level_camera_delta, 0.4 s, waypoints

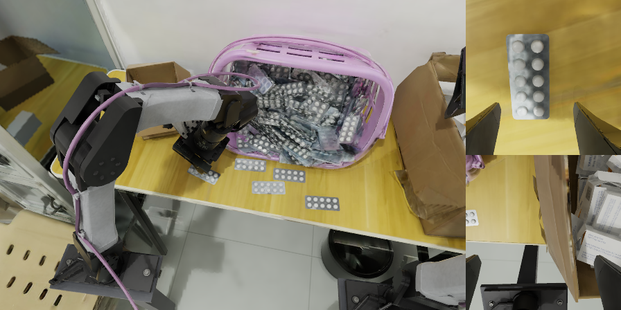R 421 403 348, 8 88 47, 99 -1 -15, 87. L -74 664 412, -39 90 20, 47 1 88, 56. Camera 716, 0 84 54, 100 0 0

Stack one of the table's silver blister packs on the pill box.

R500500500 L499533489500500500499
